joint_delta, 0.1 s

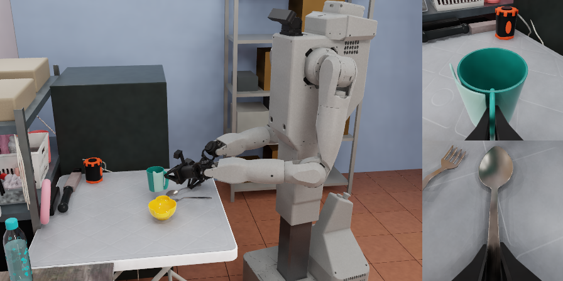R joints 12 -11 12 103 -5 -47 4, 508 -144 19, 64 19 -74, 29 -96 0, 13. L joints 8 6 -27 -85 5 15 14, 636 -84 121, 73 -62 -28, -65 -76 1, 5. Camera 1050 1641 931, -32 -88 -34, -94 34 0

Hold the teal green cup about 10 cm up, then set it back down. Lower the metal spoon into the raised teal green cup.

R492474513558516459507487 L547538498498522505602495
